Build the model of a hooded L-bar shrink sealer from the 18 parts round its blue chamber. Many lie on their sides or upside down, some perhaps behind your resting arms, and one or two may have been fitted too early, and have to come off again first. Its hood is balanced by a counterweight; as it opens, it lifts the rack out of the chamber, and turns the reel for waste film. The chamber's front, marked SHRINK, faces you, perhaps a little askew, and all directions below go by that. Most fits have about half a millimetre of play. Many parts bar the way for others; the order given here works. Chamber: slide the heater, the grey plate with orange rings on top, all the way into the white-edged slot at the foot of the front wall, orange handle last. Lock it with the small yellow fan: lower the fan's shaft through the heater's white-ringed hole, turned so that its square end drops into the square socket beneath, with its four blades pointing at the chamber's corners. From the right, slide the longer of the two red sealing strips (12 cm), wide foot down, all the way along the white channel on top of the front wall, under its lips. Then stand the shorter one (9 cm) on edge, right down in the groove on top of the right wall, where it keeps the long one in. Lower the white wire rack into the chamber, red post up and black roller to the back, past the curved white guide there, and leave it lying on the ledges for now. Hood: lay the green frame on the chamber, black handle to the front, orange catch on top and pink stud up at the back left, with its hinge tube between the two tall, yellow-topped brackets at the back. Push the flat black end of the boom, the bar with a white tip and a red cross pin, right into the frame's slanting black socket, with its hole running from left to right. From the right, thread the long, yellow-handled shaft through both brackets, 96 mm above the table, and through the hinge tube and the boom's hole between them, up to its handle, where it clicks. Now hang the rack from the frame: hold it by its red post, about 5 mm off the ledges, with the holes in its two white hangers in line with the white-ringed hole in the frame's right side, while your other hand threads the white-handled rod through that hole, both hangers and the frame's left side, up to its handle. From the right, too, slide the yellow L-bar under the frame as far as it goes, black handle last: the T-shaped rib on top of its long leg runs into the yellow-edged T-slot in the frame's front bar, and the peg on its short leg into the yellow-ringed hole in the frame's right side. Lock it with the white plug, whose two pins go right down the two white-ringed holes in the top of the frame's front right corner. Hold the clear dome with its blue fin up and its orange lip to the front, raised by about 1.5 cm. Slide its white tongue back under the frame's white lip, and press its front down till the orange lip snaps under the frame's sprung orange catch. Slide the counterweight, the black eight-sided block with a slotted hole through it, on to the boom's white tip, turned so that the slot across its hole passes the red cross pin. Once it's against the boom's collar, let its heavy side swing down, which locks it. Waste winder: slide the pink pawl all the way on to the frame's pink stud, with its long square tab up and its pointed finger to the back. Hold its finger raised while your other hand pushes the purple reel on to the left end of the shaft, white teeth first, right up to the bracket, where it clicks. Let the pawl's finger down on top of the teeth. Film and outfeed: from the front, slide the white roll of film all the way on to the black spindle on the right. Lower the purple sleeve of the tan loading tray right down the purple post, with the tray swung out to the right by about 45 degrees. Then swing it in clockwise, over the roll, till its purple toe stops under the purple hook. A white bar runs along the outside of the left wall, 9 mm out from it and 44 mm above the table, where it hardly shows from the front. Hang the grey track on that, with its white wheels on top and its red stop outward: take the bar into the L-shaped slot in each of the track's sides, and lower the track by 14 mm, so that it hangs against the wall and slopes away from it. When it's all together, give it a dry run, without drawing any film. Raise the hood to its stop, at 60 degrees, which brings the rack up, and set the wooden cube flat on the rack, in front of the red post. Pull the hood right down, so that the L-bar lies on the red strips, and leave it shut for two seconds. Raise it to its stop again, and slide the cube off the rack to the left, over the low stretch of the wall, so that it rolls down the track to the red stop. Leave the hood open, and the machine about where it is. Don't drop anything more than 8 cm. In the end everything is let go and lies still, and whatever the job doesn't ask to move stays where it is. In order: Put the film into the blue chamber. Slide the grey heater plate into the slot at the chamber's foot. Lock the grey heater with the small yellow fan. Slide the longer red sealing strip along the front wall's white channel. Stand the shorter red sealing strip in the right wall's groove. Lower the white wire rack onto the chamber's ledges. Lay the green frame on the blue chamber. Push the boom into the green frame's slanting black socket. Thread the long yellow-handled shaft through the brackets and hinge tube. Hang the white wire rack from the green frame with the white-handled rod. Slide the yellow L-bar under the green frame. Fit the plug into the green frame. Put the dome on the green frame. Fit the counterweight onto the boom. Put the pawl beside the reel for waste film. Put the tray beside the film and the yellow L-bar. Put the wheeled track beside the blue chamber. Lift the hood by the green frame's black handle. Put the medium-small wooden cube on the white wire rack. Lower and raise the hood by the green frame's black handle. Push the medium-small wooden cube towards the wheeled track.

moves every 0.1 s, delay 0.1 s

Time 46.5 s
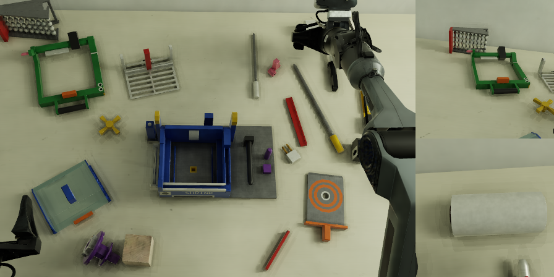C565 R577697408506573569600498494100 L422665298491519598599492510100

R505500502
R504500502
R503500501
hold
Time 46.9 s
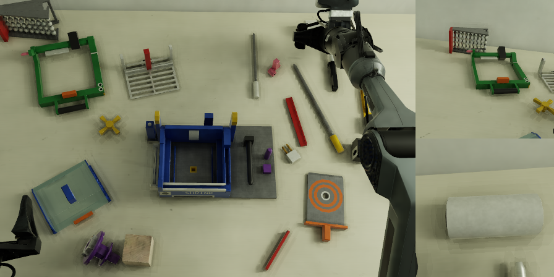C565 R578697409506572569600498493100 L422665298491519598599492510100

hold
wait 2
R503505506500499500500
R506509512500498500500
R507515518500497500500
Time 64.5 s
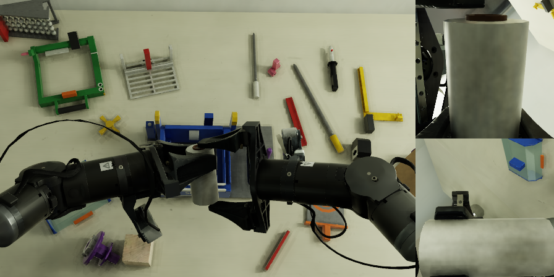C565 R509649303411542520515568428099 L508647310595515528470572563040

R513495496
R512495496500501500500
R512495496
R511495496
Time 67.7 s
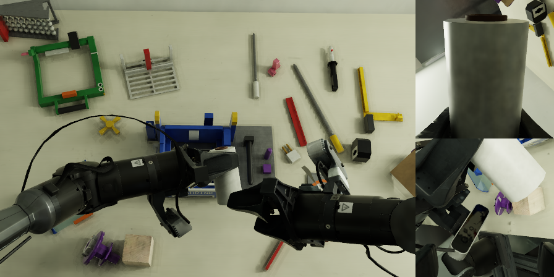C565 R521647288424562519559578481067 L518656312594519528471587540040

R504501506521489487490 L501508501496498501490
R504503508520488486493 L500507501497498501490
R503504510519488486500 L500506500
R502506512518488485500 L500506500
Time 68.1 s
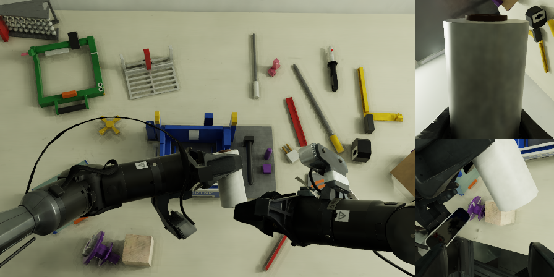C565 R524650289433571522574567507057 L519657312594520529470588538040

R501507514517488486500 L500505500
R499506514515489488500 L500503501
R498506513512491490500
R496502511509494494500
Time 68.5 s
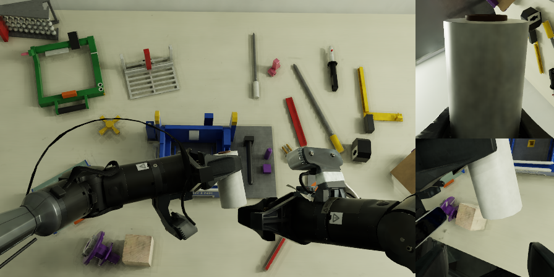C565 R526653291441577524581555523057 L519658312593521529469588536040

R496501511508494495500
R495501512508494494500
R495502512509493493500
R496502512510492493500
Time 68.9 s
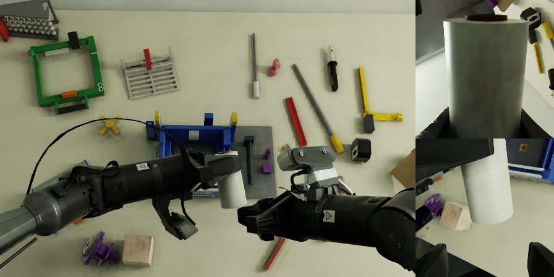C565 R526656292446581524583547530057 L519658312593521529469588536040

R496500511508494495500
R495498509506496498500
R493495507504498500500
R493495507504499501500
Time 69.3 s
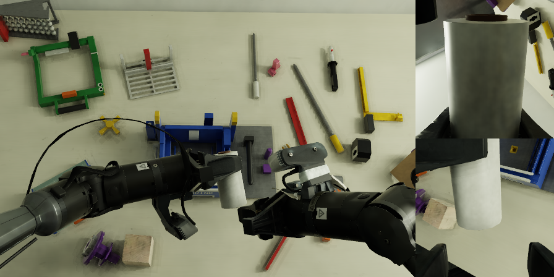C565 R526657293449582524584542534057 L519658312593521529469588536040

R493495507503499501500
R494495507503499501500
R495496506
R497498503
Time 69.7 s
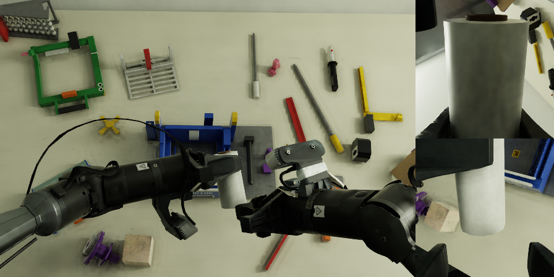C565 R525656295448581526584542535057 L519658312593521529469588536040

R498499501
hold
hold
hold
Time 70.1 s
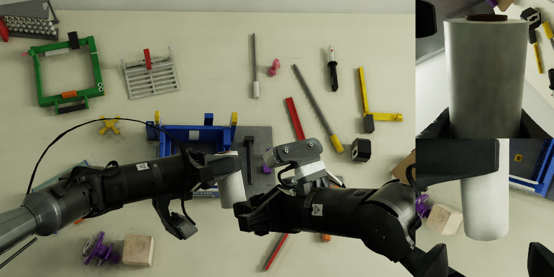C565 R525656295448581526583542536057 L519658312593521529469588536040

hold
R497505502
R493510504
R490515506
R490518505
R492519504
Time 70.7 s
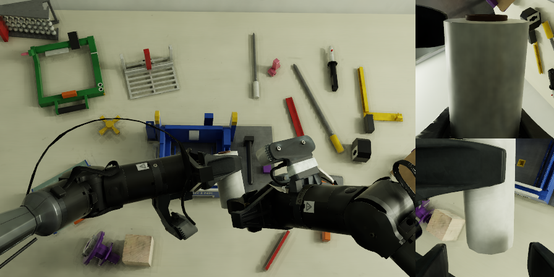C565 R522658297447581527583542537057 L519658312593521529469588536040

R495515502
R496512501
R497512500
R497512499
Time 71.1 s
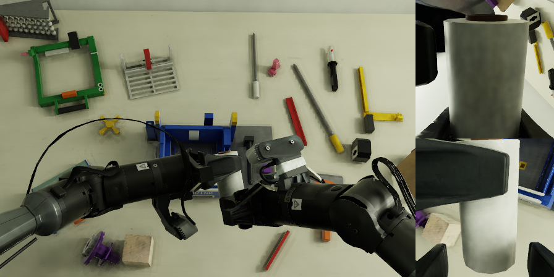C565 R519662299448581527583541537057 L519658312593521529469588536040

R498511499
R497511499
R497511499
R497511498
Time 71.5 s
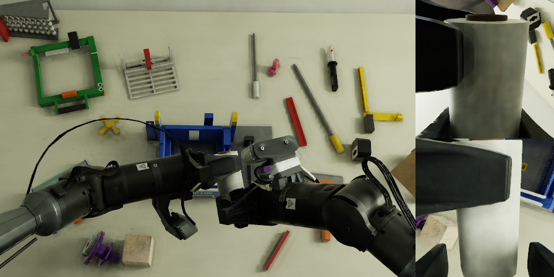C565 R518663300448581528583541537057 L519658312593521529469588536040

R499509497498500500491
R500506497498500500491
R501505497
R501505497
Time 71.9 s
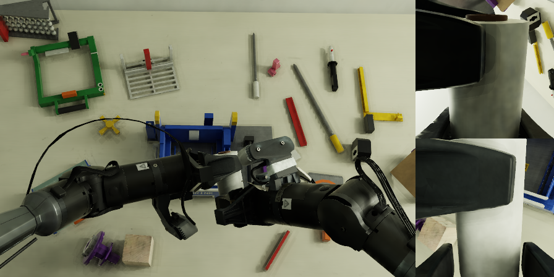C565 R518664300448581527583541538049 L519658312593521529469588536040

R501505497
R501504497
R501503498499500500490
R501501499500500500490
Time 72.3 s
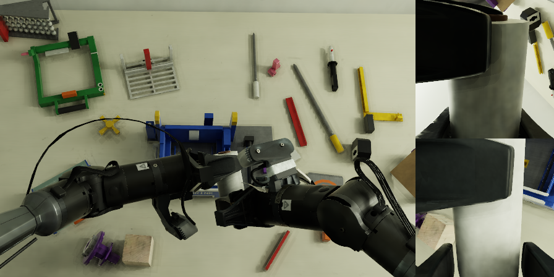C565 R518665299448581526583541537044 L519658312593521529469588536040

R500500500500500500495
hold
hold
hold
R500500500500500500460
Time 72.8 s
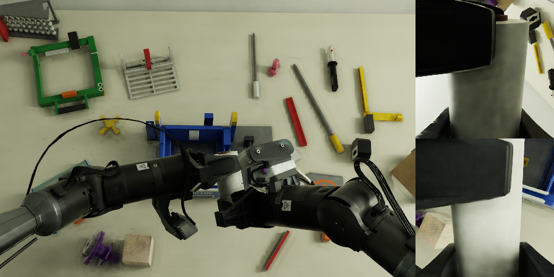C565 R518666299448581526583541537042 L519658312593521529469588536040

R500500500500500500460
R500500500500500500460
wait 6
L500500500500500500516
L500500500500500500516
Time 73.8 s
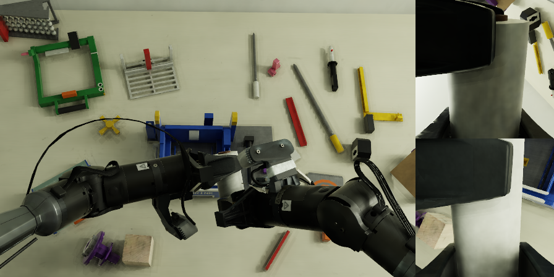C565 R518666299448581526583541537041 L519658312593521529469588536041

L500500500500500500514
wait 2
L499502499
L499502499
L490499496
L482497494
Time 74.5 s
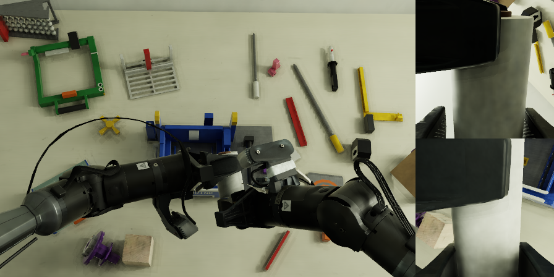C565 R518666299448581526583541537041 L518658312593521529469588536055

L479496493
L485498494
L487499494
L488499494
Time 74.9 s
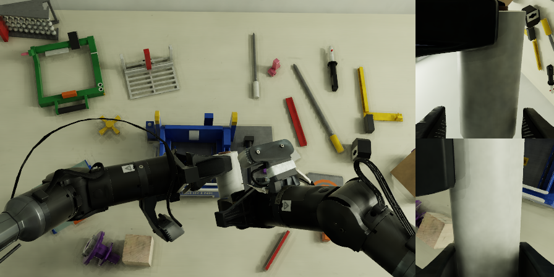C565 R518666299448581526583541537041 L513656311593520530469588536055

L488499494
L489500494
L490500494
L490500494
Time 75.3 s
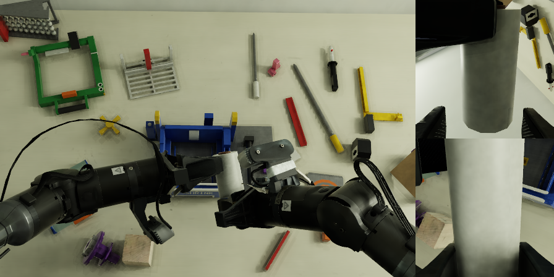C565 R518666299448581526583541537041 L510655310593520530470588536055

L490500494
L492501495
L495501496
L498501497
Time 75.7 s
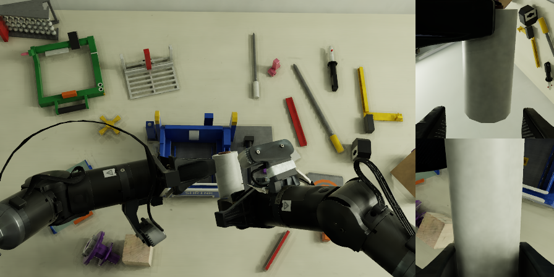C565 R518666299448581526583541537041 L507655309593520530470588536055

L499502497
L499502498
L499502498
L499501498
L499501499
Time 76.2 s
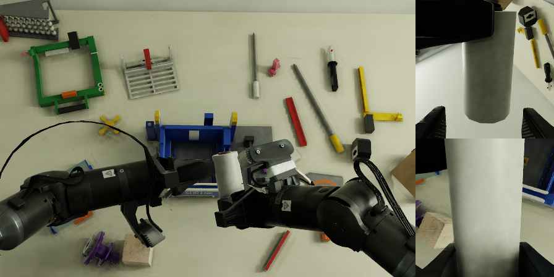C565 R518666299448581526583541537041 L507655308593521529469588536055

hold
hold
hold
R505506494496501499490 L500503500496500499500
R510512488493502497490 L501506501493499499500
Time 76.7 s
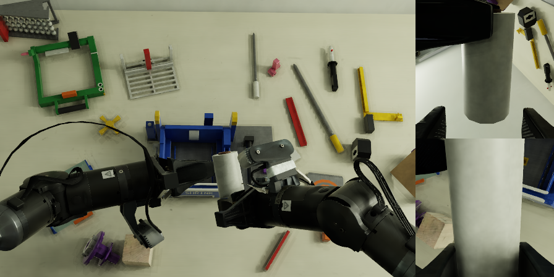C565 R518666299448581526583542537041 L507655308594520529470588536055

R512525480488505497490 L501510501486499498500
R512534475485508498490 L502515502482498498500
R509528479488507499490 L502513502484498498500
R511527489490508497490 L502512503485498498500
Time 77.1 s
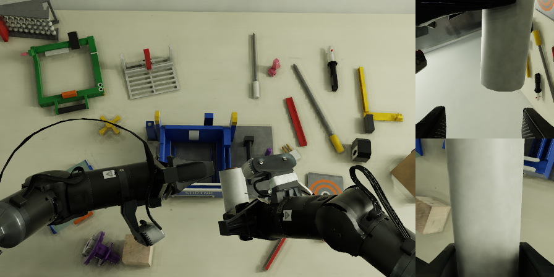C565 R522676291453587516587543524041 L507658308593523527471594519055

R514529498492508495490 L502512503485498498500
R517533502492508493490 L502513503484498498500
R521539502490508490490 L502513503482498497500
R522541501488507489490 L502514503481498497500
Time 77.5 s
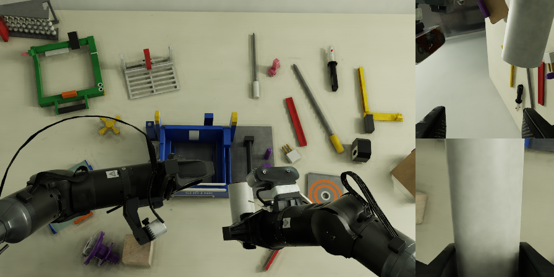C565 R526685291459591512591539515041 L507662309593526525473596504055

R517532501490506491490 L502510502485498497500
R513534504490506491490 L502510502485498498500
R509537507490506490490 L502511503483497498500
R507534508491506491490 L502511503485498498500
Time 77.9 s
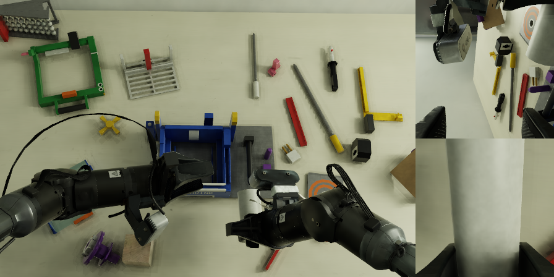C565 R530696291470595502595530505041 L507666309593528523475596485055

R504528514494505494490 L502512503483497498500
R502523520497503497490 L501513502481497497500
R501515517 L501515502477496497509
R501507510 L501516502476496497509
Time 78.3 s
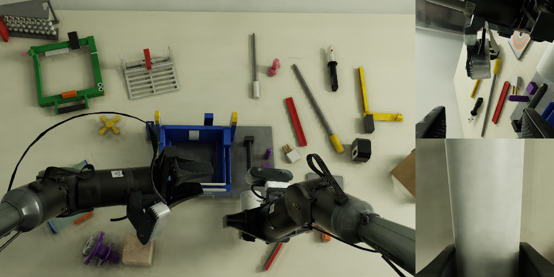C565 R531705295475597497597525499041 L507670309593531521478591465059

R500501505 L501516502476495497511
R500500503 L501516502476495498507
R500500502 L501516501477495498509
R501500502 L501516501476495498506
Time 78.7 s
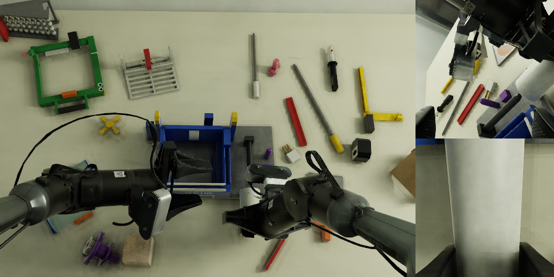C565 R531705296475597497597525499041 L507675309592534517482578440072

L501516500476495498510
L501515501476495498507
L501515500477495498509
L500515500477494498506
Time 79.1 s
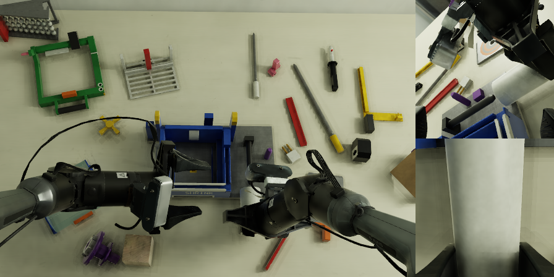C565 R531705296475597497597525499041 L507680308592537514488560421084

L500510500484496499500
L500510500486497499507
L500510500486497499507
L501510500485497499500
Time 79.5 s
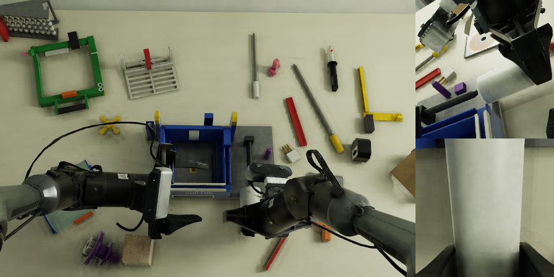C565 R531705296475597497597525499041 L506684308592539511493542410093

L501509500486496499507
L500509500486497499506
L500510500486497499500
L500508501489497500500
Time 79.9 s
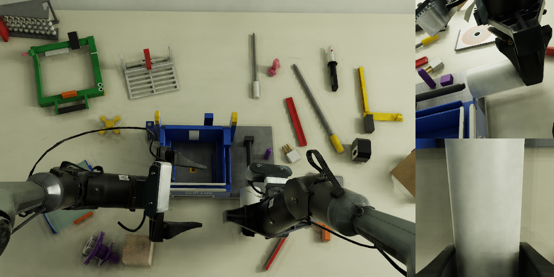C565 R531705296475597497597525499041 L506687307591540508497527404098

L501504501494498500500
L501502502
L501502502
L501502502
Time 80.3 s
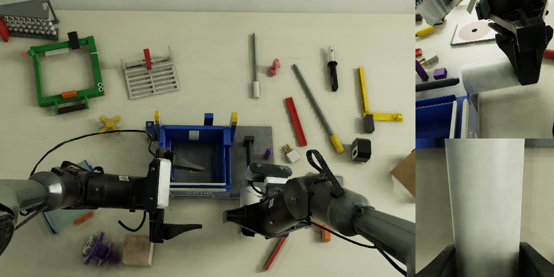C565 R531705296475597497597525499041 L506688307591540508498524403098

L501502502
L501501501
hold
hold
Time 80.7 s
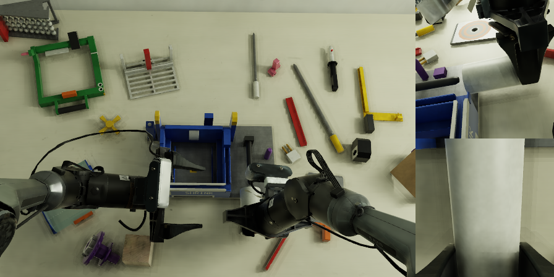C565 R531705296475597497597525499041 L506688308591540508498524403098

hold
R500499500500500500507
R500498501499500500500
R500498502
R500497503498500500500
R501498503
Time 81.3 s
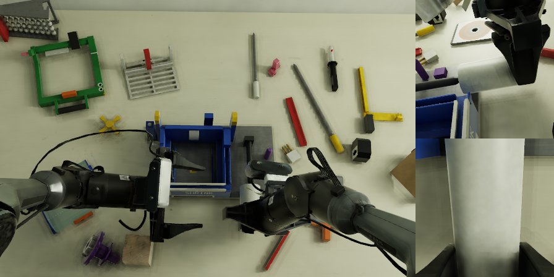C565 R531704298474597498597526498041 L506688308591540508498524403098

R501499503
R501499503
R501499502
R501498504
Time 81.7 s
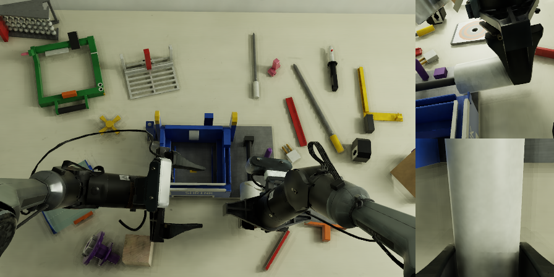C565 R531704299475597496597525498041 L506688308591540508498524403099

R500499505
R500499507
R500499509
R500499508
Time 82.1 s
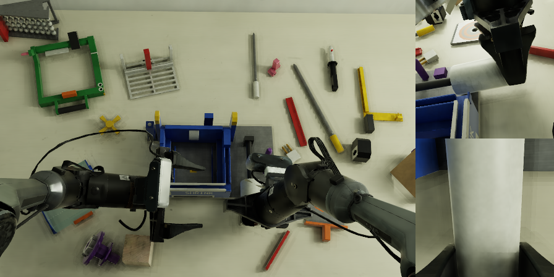C565 R531704302475597496597525497041 L506688308591540508498524403099

R500499508501499500500
R500499507
R500499506
R500499507
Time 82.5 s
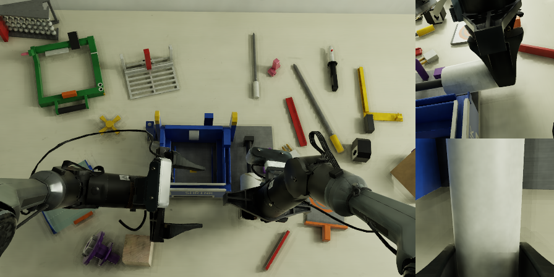C565 R531704303474597496597525497041 L506688308591540508498524403099

R500499509501499499500
R500499510
R500499512
R500499513
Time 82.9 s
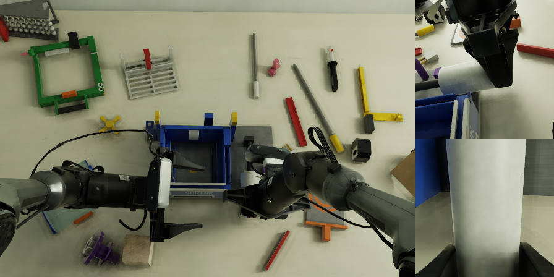C565 R531705304475597494597525497041 L506688308591540508498524403099

R500499514503500500500
R500498516504500500500
R500498516504500500500
R500498516504500500500
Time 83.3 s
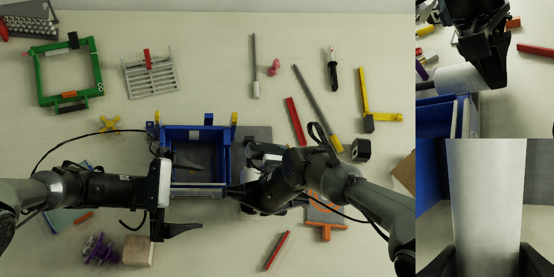C565 R531705306475597494597525497041 L506688308591540508498524403099

R500498516504500500500
R500500500500500500500
R500500500
hold
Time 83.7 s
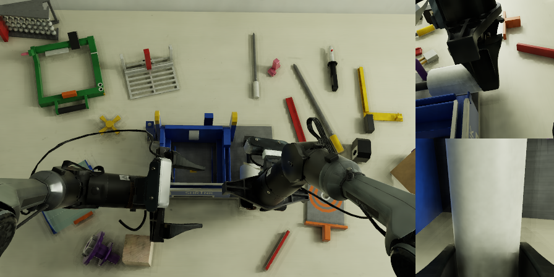C565 R531705308475597495597525498041 L506688308591540508498524403099

hold
R501499501501500500500
R501497503502499499500
R501498506
R500498509
R500498509
R500498509
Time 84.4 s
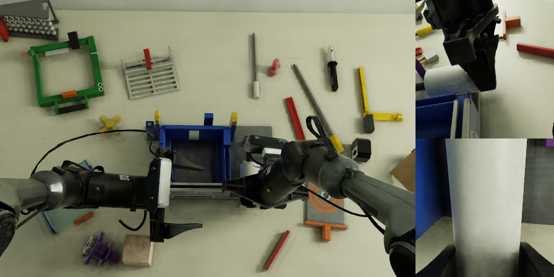C565 R531705310476597495597524498041 L506688308591540508498524403099

R500498509
R500498508
R500498510
R500498511
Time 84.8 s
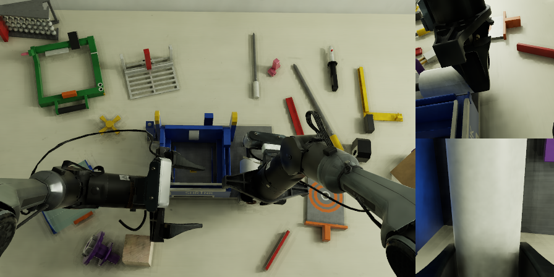C565 R531705312476597495597524498041 L506688308591540508498524403099

R500498511
R500498511
R500498511
R500498510
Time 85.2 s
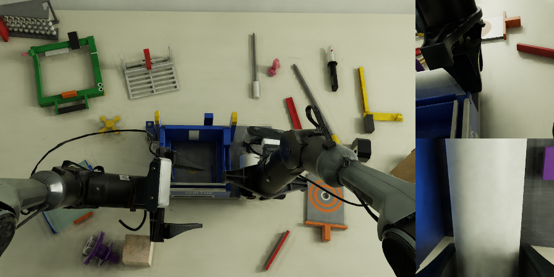C565 R531705314476597495597524498041 L506688308591540508498524403099

R500498510
R500498510502500500500
R500498509
R500498510
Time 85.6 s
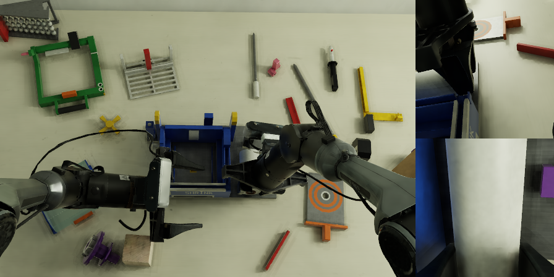C565 R531705317476597496597524498041 L506688308591540508498524403099

R500498511
R500498510
R500498509
R500498509
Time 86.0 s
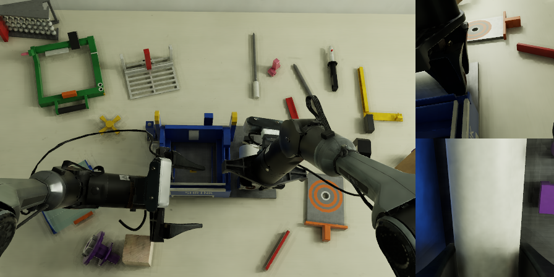C565 R531705320476597496597524498041 L506688308591540508498524403099

R501498509
R501498508
R501498505
R501498503
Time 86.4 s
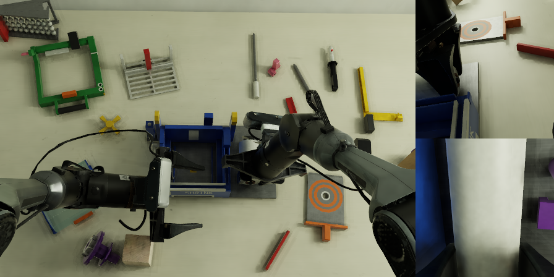C565 R531705322476597496597524499041 L506688308591540508498524403099

R500498502
R500498502
R500498502
R500499502
R500499502
R500499502
R500499502
R500499502
R500499502
R500499502
R500499502
R500499502
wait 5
R500499501501500500515
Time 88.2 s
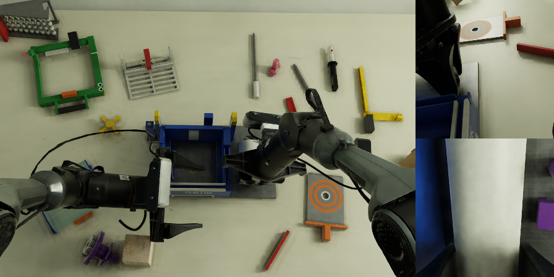C565 R532705322476597496597524499041 L506688308591540508498524403099

R500499501501500500515
R500500499500500500509
R501503493
R501503492
